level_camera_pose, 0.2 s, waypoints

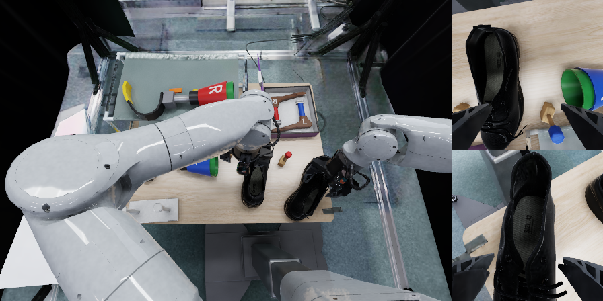R 308 697 109, -25 90 -35, -83 -1 55, 77. L 52 635 177, -1 100 -9, -99 0 16, 77. Camera 792, 0 95 32, 100 0 0
R577674277475590465417499555077 L513659294499600491401500516077

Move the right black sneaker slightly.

R577677277475590465418499557037 L513659294499600491401500516078
